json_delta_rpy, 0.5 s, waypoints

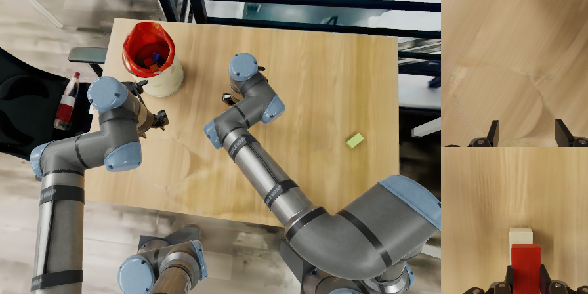R 603 58 76, -1 0 -100, 0 -100 0, 30. L 441 325 220, -1 0 -100, 51 -86 0, 61. Camera 266 29 1027, 18 9 -98, 13 -99 -7

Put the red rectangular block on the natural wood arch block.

{"right": {"position": {"x": 7.2, "y": 3.8, "z": -23.6}, "rotation": {"roll": 0.0, "pitch": -0.1, "yaw": 0.0}, "grip": 0.00}, "left": {"position": {"x": 0.1, "y": -0.1, "z": 0.0}, "rotation": {"roll": 0.0, "pitch": 0.0, "yaw": 0.1}}}
